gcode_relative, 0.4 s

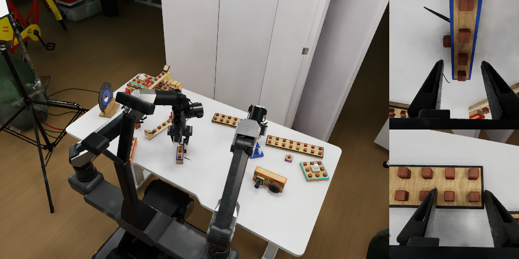R 601 -208 30, 75 15 -64, 19 -98 -1, 60. L 314 35 55, -1 -1 -100, -49 87 -1, 53. Camera -457 -517 1042, 61 38 -69, 53 -85 0

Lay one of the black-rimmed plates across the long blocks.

T1 G91 G1 X0.0 Y0.0 Z0.0 A0.0 B0.0 C0.0 S60.6
T2 G91 G1 X0.6 Y0.3 Z4.2 A0.0 B0.0 C0.0 S53.5
